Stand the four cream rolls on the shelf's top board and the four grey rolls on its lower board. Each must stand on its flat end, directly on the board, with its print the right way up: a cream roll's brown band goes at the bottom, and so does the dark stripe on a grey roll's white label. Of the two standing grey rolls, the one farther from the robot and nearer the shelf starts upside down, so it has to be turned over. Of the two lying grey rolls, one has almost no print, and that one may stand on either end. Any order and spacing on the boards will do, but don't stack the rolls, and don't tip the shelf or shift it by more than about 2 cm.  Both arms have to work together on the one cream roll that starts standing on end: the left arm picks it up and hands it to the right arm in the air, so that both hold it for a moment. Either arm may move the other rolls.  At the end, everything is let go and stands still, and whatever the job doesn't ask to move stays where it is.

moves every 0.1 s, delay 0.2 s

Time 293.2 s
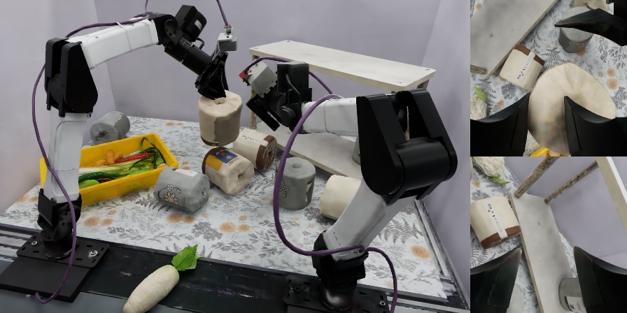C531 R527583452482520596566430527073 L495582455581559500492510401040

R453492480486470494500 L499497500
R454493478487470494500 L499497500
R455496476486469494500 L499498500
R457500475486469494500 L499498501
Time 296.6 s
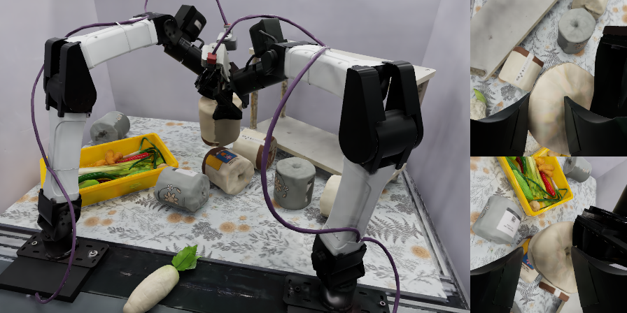C531 R486578434416545530503448585066 L495582454582558499491511401040

R498523508498502501500
R499524507497502501500
R500523507497503500500
R501520506497502500500
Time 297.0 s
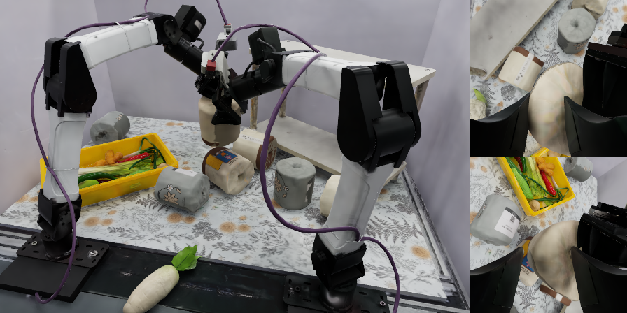C531 R485582436416544531503448585066 L495582454582558499491511401040

R502517504497502500500
R502515503497502500460
R503515502497502500460
R503516502497502500460
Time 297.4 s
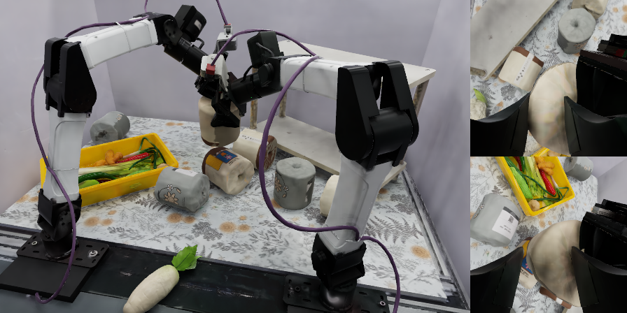C531 R484584437416544531504447585060 L495582454582558499491511401040

R502516501497502499460
R503515501497501499460
R503513500497501498460 L502498498
R504511499497501498490 L502497498
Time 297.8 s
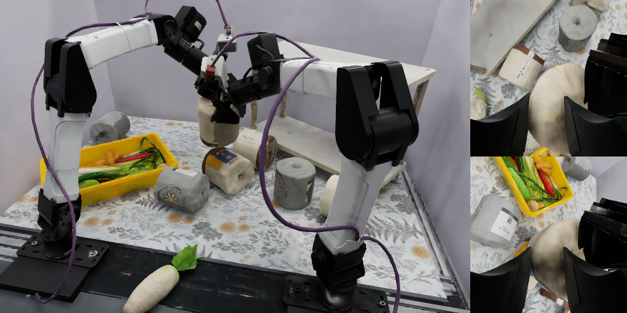C531 R484585438415543532506447585041 L495583454581559500492511401040

R502509497497500498490 L503497498
R503509497496501498490 L502497498
R502508497496500498490 L503497497
R502508497496500498490 L502497498
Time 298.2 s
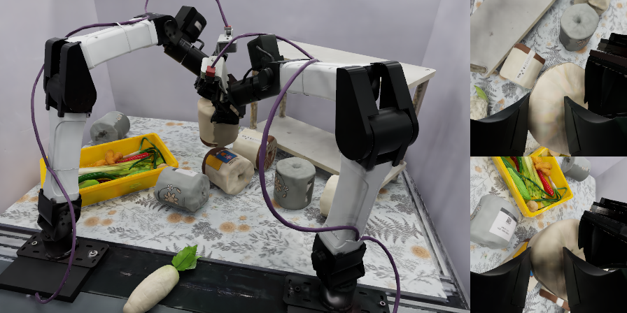C531 R484585438415542532506447585040 L495583455581559500492512401040

R502508497497500498490 L502497498
R502508497496500498490 L502497498
R502509496496500498490 L503497497
R502508497496500498490 L502497498
R502508497496500498490 L502497498
R502508497497500498490 L502497498
R501506497497500498490 L502497498
R501506498 L501496498
R501505498 L501496499
R502505499 L501496499
R502505499 L501495499
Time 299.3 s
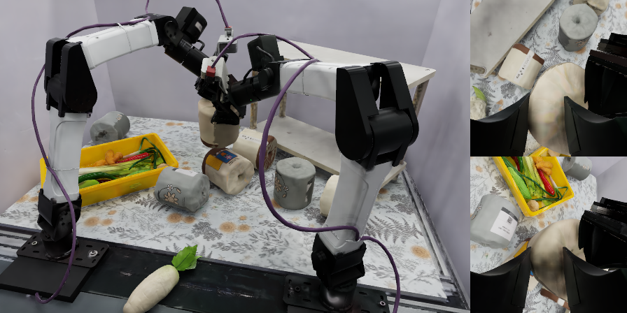C531 R484585438415543532506448585040 L495583455581559500492511401040

R501505499 L501495499
R501505499 L501495499
R501505499 L501496499
R502505499 L501496499
R501505499 L501496499
R501505499 L501496499
R501505499 L501496499
R502505499 L500496499500501499526
R502505500 L500495500500501499526
R502505500 L500495499500501499524
R498491504504501502490 L498506504503500503500
R496470509513500505490 L492523509504497509500
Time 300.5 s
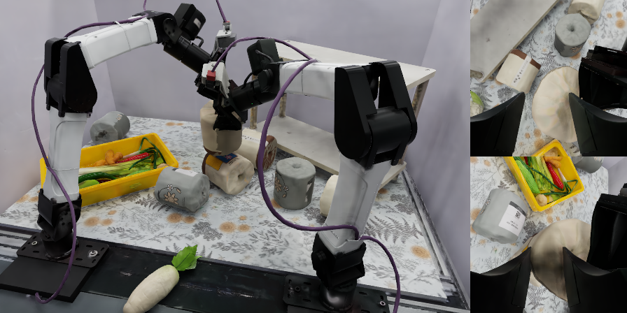C531 R486592436418550527504456590040 L497578453584554496490508401063

R494463512516500507490 L490528511505496511500
R494463512515500507490 L487523512505495512500
R495466511514500506490 L485519511506495512500
R495473510511500505490 L479514510506495511500
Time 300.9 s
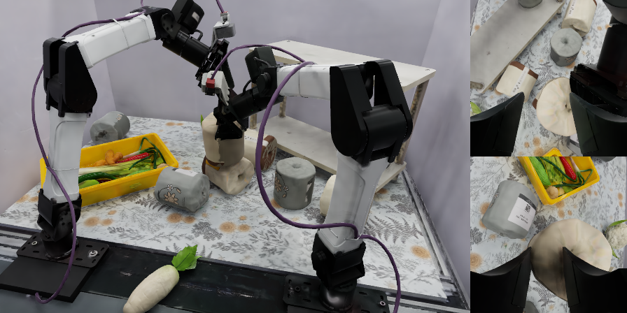C531 R486596435419553525503461592040 L498574451587549493488506401064

R496482509508500504490 L473512511506495511500
R496489507505500502490 L464513511505495512500
R497493505503500501490 L456510511506496511500
R498496503 L449507512507496510500
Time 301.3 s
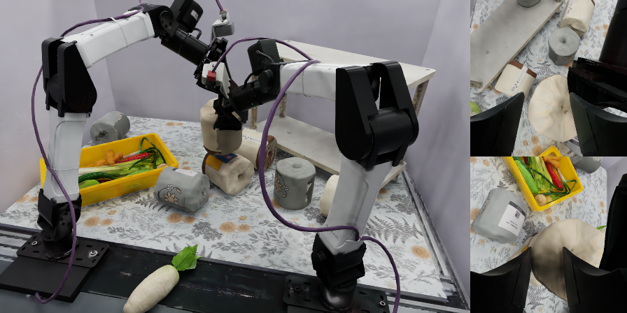C531 R485589436417546530505452587040 L496573450586550492488505401064

R499497502 L446507509507497510500
R499498502 L451510507506498510500
L456516505505499511500
R500502500 L469522505503499512500
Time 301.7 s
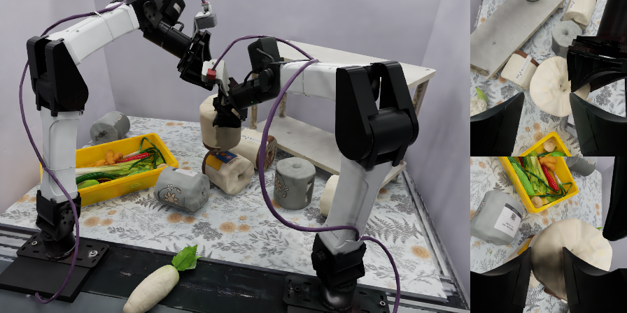C531 R485587437416545531505450586040 L485568452587550496491507401064

R500504500 L478525505503499512500
R500504500 L484525505503499512500
R500504500 L486523506504499511500
R500504499 L486523507504498511500
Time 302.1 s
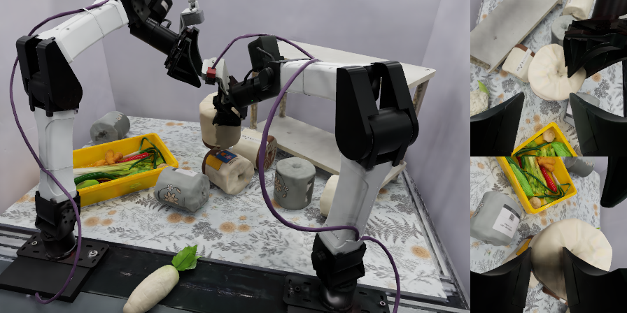C531 R485586438416545532506449586040 L479567451587550496491507401064

R500504499 L487522508504498511500
R500504499 L487521509504497510500
R500504499 L488520509503497510500
R500504499 L490518510503496508500
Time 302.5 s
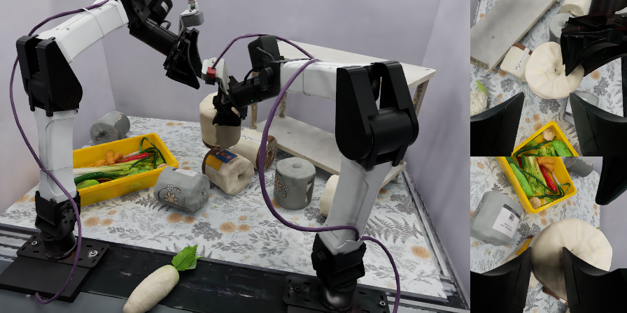C531 R485586438416545532506449586039 L478568451586551494489508401064

R500504499 L493512508502497506500
R500504499 L496509507502497504500
R500503499 L498502505502498502500
R500503499 L500500503
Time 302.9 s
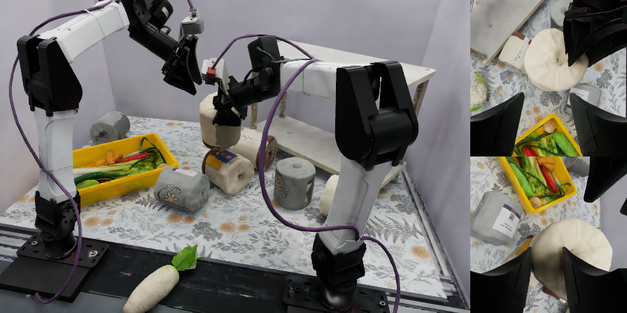C531 R485587438416545532506449586039 L476573452582557496489509401064

R500502499 L501498502
R500502499 L502498501
L502498501
L502498500
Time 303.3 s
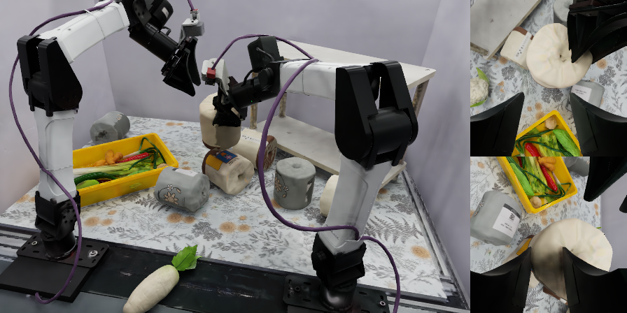C531 R485587438416545532505450586039 L475573453581559498491510401064

L502498500
L502498500
L502498500
L501498499
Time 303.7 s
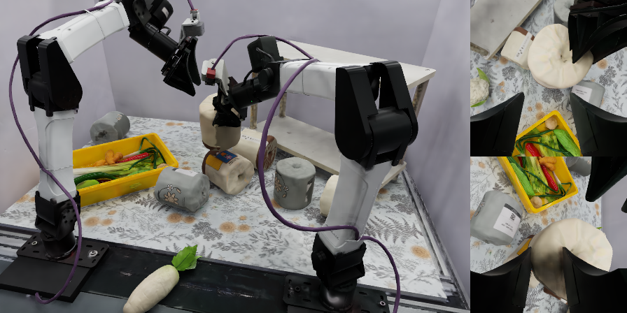C531 R485587438416545531505450586039 L475573453581559498491510401064

hold
hold
L500498500498497499510
L499496502496494498510
L497495505494488497507
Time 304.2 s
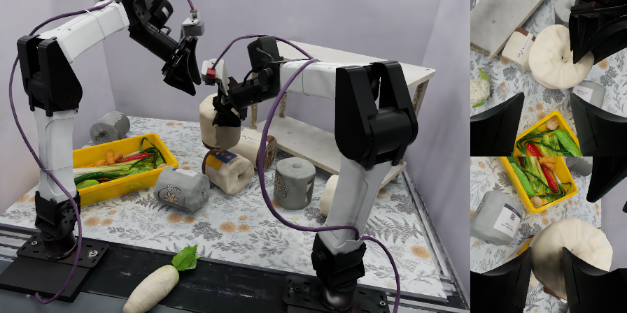C531 R485587438416545531505450586039 L475573453581558499491511401064

L494492508493483496500
L490490511492477495500
L488488516493474494500
L487489519493472493500
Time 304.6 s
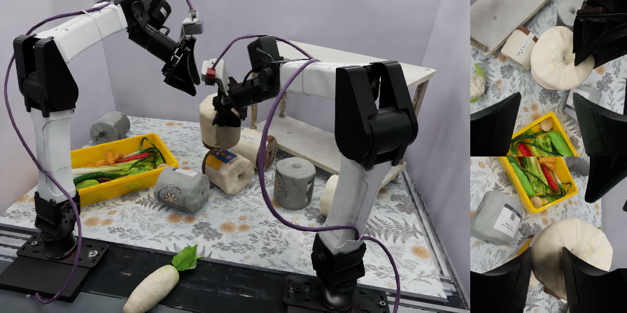C531 R485587438416545531505450586039 L475573454583556503500504400073

L487490522493471493500
L487491524493471493500
L486491526493471492500
R503495502500502501490 L484492527493470492500
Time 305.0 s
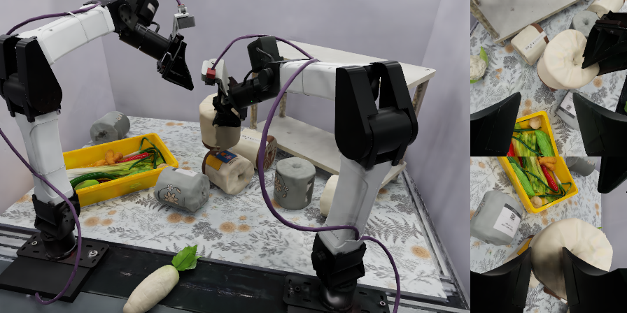C531 R485587438416545531505450586039 L471570457583552519524496403073

R507489503500503501490 L483493527493470491500
R511480506500506502490 L482492527493470491500
R514472509500508503490 L481492527494470490500
R516459513502510504490 L479493527494470490500
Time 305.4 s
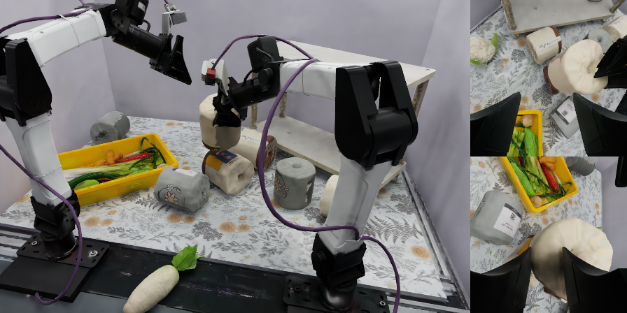C531 R485587437417546531506451587039 L467570462579549536548486413073

R520451517504513505490 L478494527494470489500
R522447519504515506490 L477494528495471489500
R523446518504516506490 L477494528495471489500
R523444518505516507490 L476494528495471488500
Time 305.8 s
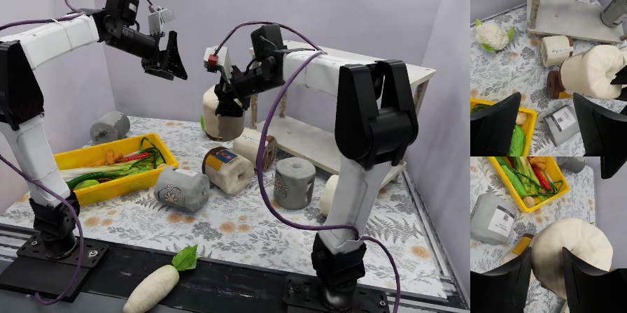C531 R488580440418544537513450586039 L461569468572547551567474430073

R524442517506516507490 L475495528495471488500
R524442517506516508490 L473496528496470488500
R525443517506516508490 L472496528496470488500
R526443517506516508490 L471497527496470487500
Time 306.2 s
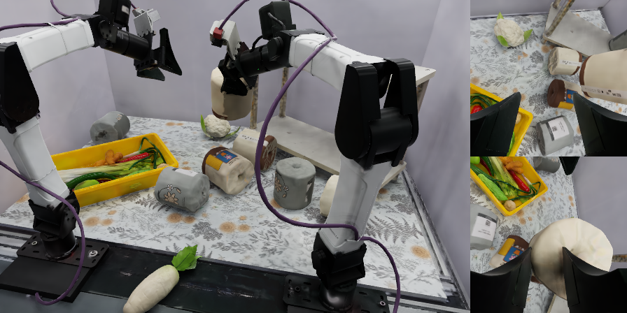C531 R492566445422538549526448581039 L455569474562545565579463451073

R527446518506517508490 L470496527497471487500
R528449518505517509490 L468498527497471487500
R529451518505517509490 L468498526497471487500
R531451518505517509490 L467499526498470487500
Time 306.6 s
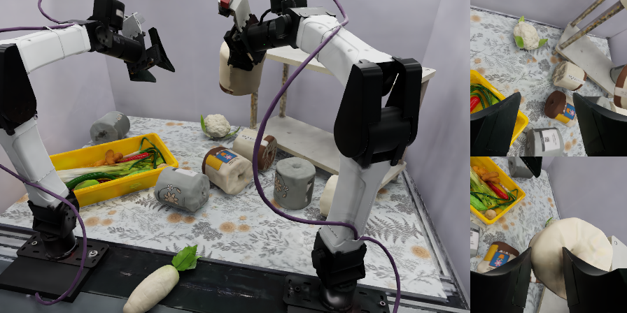C531 R497550450427529561540445574039 L448571480548544576584452475073

R532449518506517509490 L466500525498470487500
R536450518506517509490 L464501524498470487500
R539453519506518510490 L463501524498470486500
R542458520504519510490 L462503524499470486500
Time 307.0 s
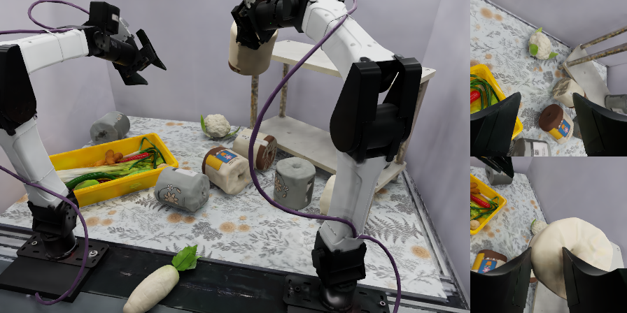C531 R503538454433521571553446566039 L440573486533544583581441499073

R544463521503519510490 L462505523499471487500
R545468522502519509490 L461508523498471487500
R547472523502520509490 L460509523498470487500
R548482524500519509490 L459513523498470487500
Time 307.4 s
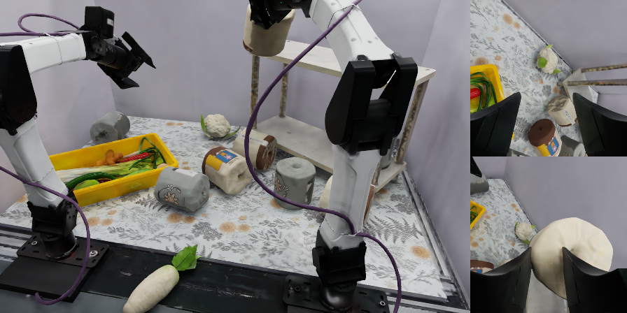C531 R513527461444514581566449555039 L430575491517545588571432521073

R547490525498519508490 L459519523497470488500
R543497525497517508490 L458525522496470488500
R539500525497516507490 L457527522496470488500
R531502522498513506490 L456528520497470489500
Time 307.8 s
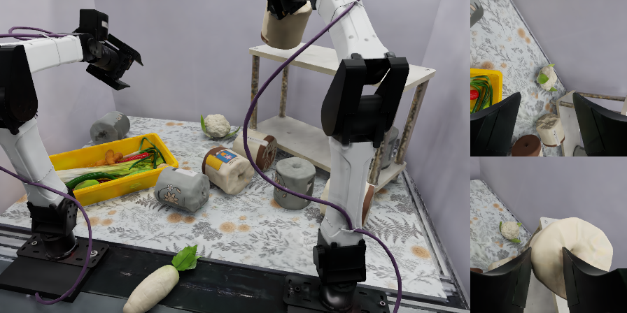C531 R524525469457513589577455544039 L419576495501546589554425538073

R526501520499512505490 L455527519497469489500
R520498514501509504490 L454528517498469489500
R515494510503507503490 L454529516498469489500
R512490506505506502490 L453531514498469490500
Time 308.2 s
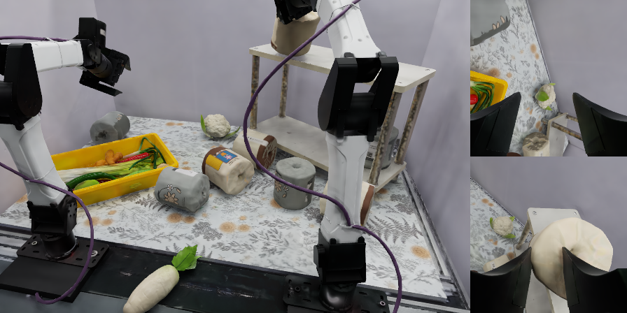C531 R530530477465518592583461539039 L408582499485550585533421552073

R511489506506505502490 L453533513497469490500
R510490507506504501490 L452536511497469491500
R509492507505504501490 L452538509497469491500
R508492507505504501490 L451539507498468492500
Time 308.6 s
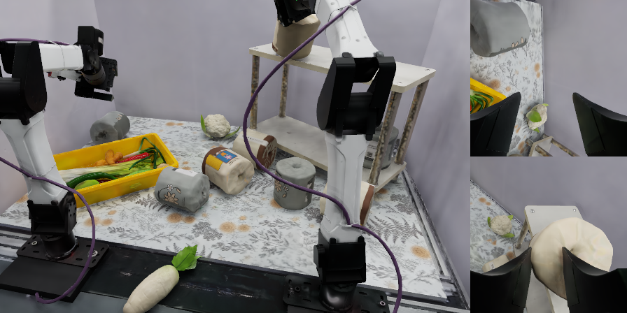C531 R531532478467519593584462538039 L398588502471554579512420559073

R508493508505504501490 L452540505498468492500
R507495509505503501490 L455541503497470493500
R507497510505503501490 L458542502497472494500
R506498510505503501490 L465538501497477496500
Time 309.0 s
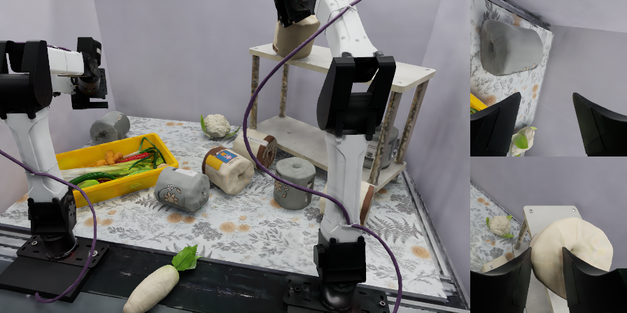C531 R531532479468519593585462537039 L386597505458559569488421560073

R505499509504503501490 L472533501497481498500
R506499506503503501490 L480522500498486500500
R506499504502503501490 L485514499498490502500
R507499503502503501490 L487509499498492503500
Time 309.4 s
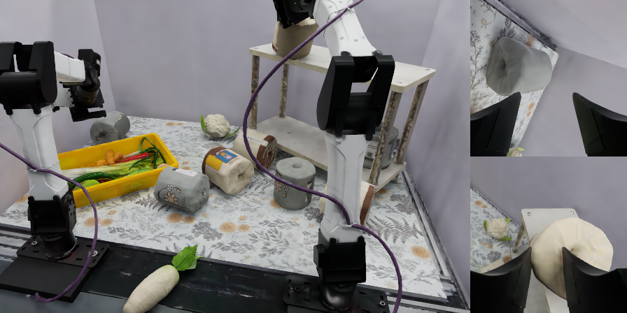C531 R531533481468516593585461536039 L377607506451564559469424557073

R507499503502503501490 L488508499498494504500
R506499502501503501490 L488508499497494504500
R507499501501503501490 L489508499497495504500
R506499500501503501490 L490507499497496503500
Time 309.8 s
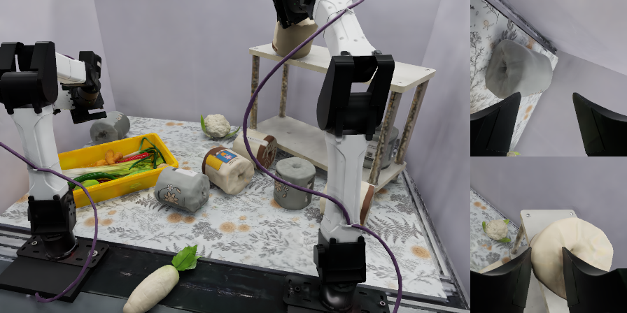C531 R531533482468515594585461535039 L376609506449564557465424555073

R506499500 L493503499498497502500
R504499498 L495499500
R503500497 L498497500
R501500497
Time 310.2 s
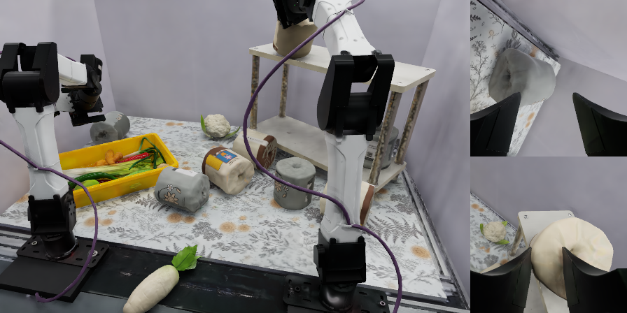C531 R532533483469514594586461533039 L374612505445564553465425556073

R501500497
R501500497 L501502499
R501500498
R501500498
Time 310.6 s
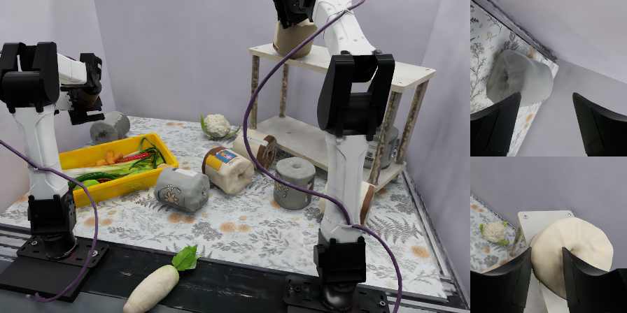C531 R532533483470513594586461533039 L373611505444564553465424555073

R501500498
R500500498
hold
hold
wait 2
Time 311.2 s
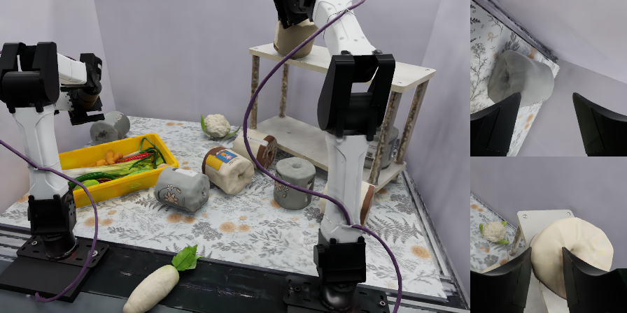C531 R532533483470514595586461533039 L373611505444564552465424556073

hold
R500500499499499500529 L501510500500499500500
R500499499499499500529 L501521499
R500499500500499500527 L501534498500497500500
R500496500 L501545496500495500500
R500495501 L501547496501494500500
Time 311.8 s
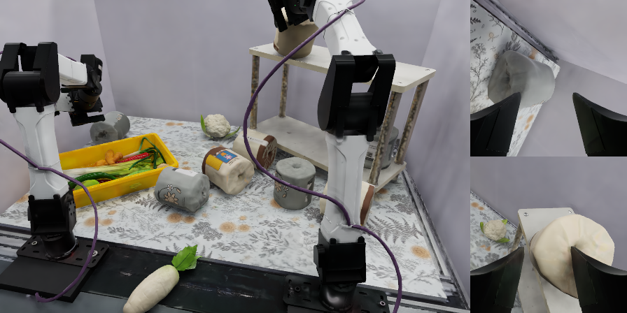C531 R532533482471515594586461533065 L373613505444565552465425556073

R500495501 L500542498502494501500
R500490500503500501500 L500525505503496501500
R501488500505500502500 L502511512504497502500
R501487499506500503500 L503501516504498502500
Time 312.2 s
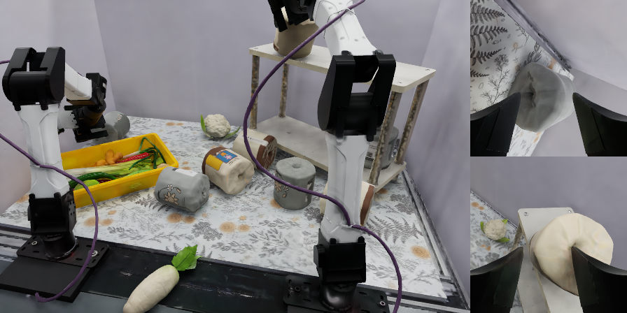C531 R532533482471515594586461533066 L372628504443567547461427556073

R502485499507500504500 L504495520504499502500
R502483496508500504500 L503493521504500502500
R502483494508499505500 L503495519503500502500
R505483487506499504500 L501500514
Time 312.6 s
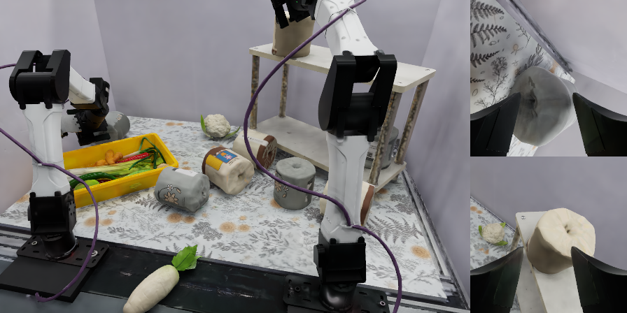C531 R533530482471511595587461531066 L372631508442567547460426554073

R508482481505499503500 L500502513
R510485475503500504508 L501501512
R510489472501501506508 L501499512
R504501475499504512505 L501499508500500502460
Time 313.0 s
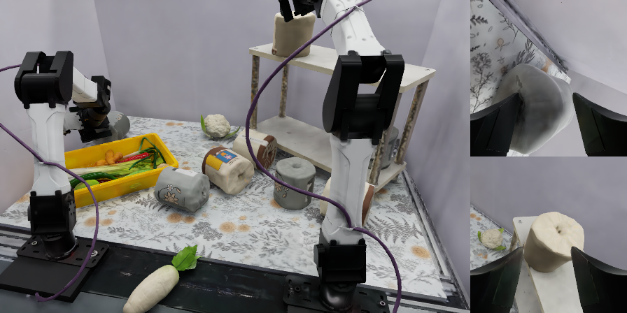C531 R536524477472505596588461528067 L371631513442566548460425553073

R499512480498507517500 L501499504500500502460
R493524488497509523500 L502498502501500502460
R491526495497512526500 L503502499499501502460
R485526499499512528500 L503503498498501501460
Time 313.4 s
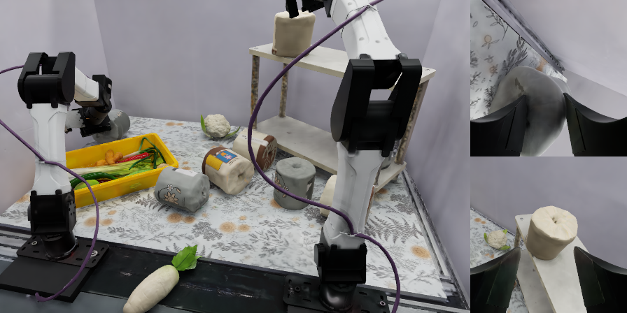C531 R539523467476503597592470524074 L370630516441564549460424551045

R485526499500513529500 L503503498498501501460
R486527498500514529500 L503503498498501501460
R486527496501515530500 L503503499
R485528496501515530500 L503494499
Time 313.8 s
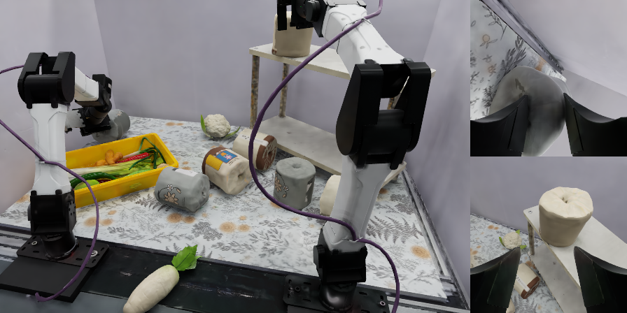C531 R535533464485504599599493515074 L370630516441564549460424551043

R485532495501515531500 L503484498
R485535494501515531500 L503470498
R484539493501515531500 L502457498
R483542491501515531500 L502449498
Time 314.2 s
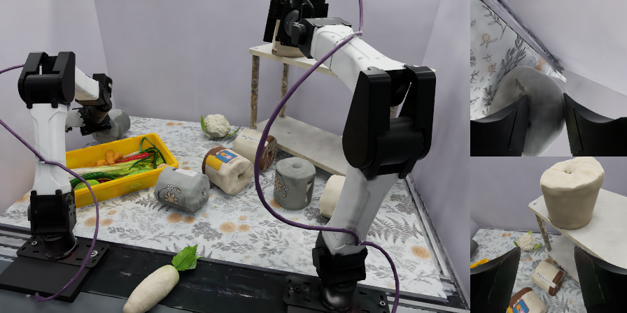C531 R529542461497505600598518502074 L371629516441565548460425552043

R483543489501515531500 L501443499
R483546486501516531500 L501448499504500501461
R483549484501516530500 L500453500507500501462
R483553481501516530500 L500458502508500501462
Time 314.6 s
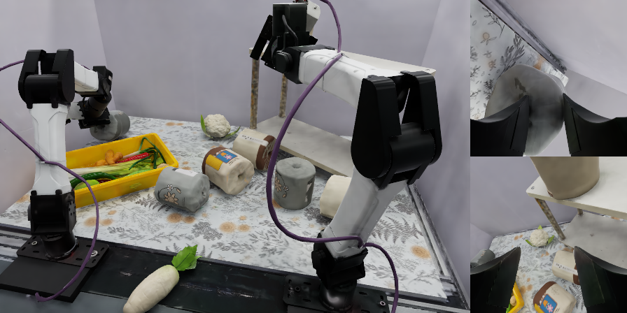C531 R523556457507509599590543489074 L371625516441568544460429558039

R484556480500517530500 L500460503509500501463
R485557478501517529500 L500461504510499501490
R486556476501517528500 L500460506511499501490
R488556475502516526500 L500462506510499501490
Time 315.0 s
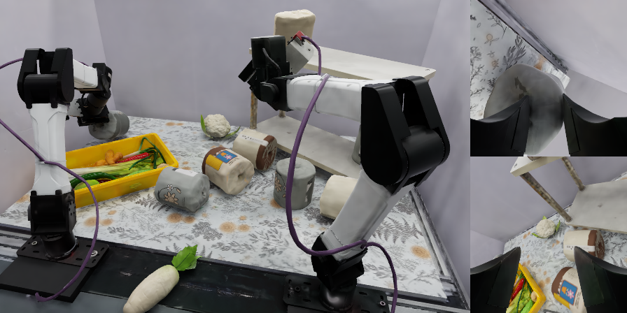C531 R516572451517516597574563477074 L371623514442569542461430560039

R491553474502516525500 L499469505509499500490
R493551475503515523500 L498482505506499500490
R494550476503515522500 L498495503
R495551479503513520500 L499504503
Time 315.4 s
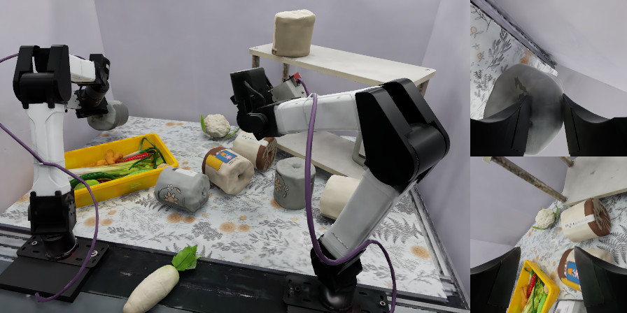C531 R510587444523521595554578469074 L372614515441565548462426555038

R495552481502513519500 L499505503
R496550487501511515500 L499505502
R497545491501509511500 L499505502
R501535494500507505500 L499506502
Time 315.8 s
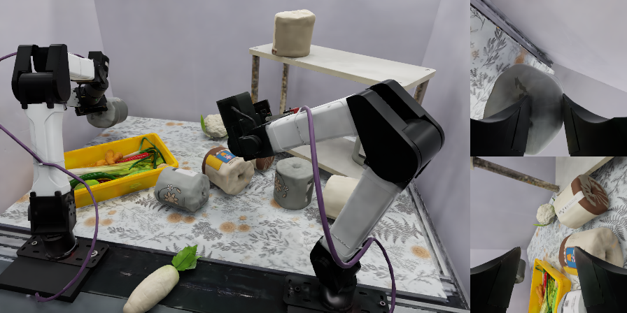C531 R507597438527524593533589467074 L372612516441564549462425553038

R503526494500505502500 L499506501
R504518494500503499500 L499506501
R504517494499503497500 L499507500
R504518493498502496500 L499506500
